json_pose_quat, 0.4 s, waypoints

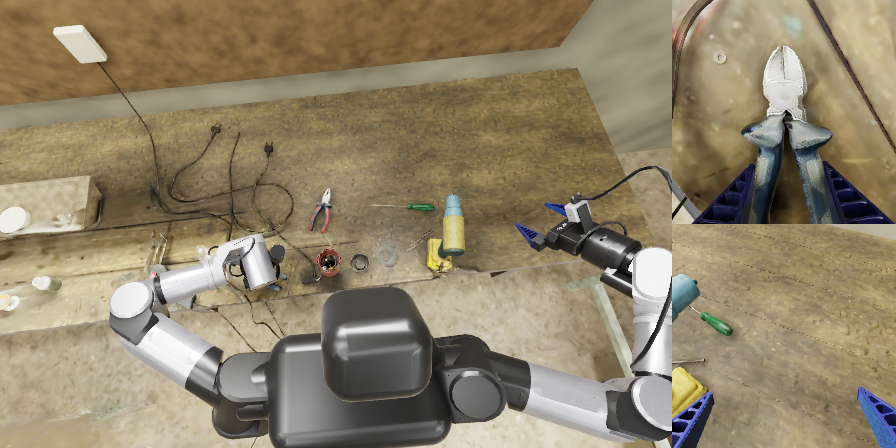R 345 -524 227, 74 38 -56, 47 -88 2, 103. L 299 254 16, 12 21 -97, 88 -48 0, 49. Camera 75 24 1083, 33 -2 -95, -9 -100 -1
{"right": {"position": [0.345, -0.524, 0.227], "rotation": [0.105, -0.857, -0.216, -0.456], "gripper": 0.103}, "left": {"position": [0.299, 0.254, 0.016], "rotation": [0.062, -0.853, -0.507, -0.105], "gripper": 0.049}}

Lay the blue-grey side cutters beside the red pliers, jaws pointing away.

{"left": {"position": [0.299, 0.254, 0.051], "rotation": [0.062, -0.853, -0.508, -0.105], "gripper": 0.006}}
